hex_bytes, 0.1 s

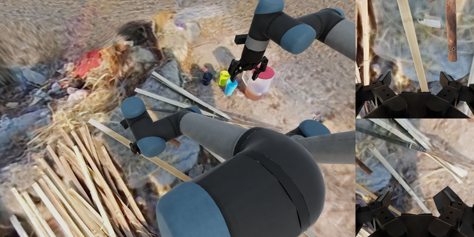R 272 546 618, -1 100 -1, 98 2 17, 85. L -127 752 424, 5 100 9, 71 -10 70, 85. Camera 1042, 0 80 60, 100 0 0

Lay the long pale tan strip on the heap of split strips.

80080080080080080000384981294B7DE802751003
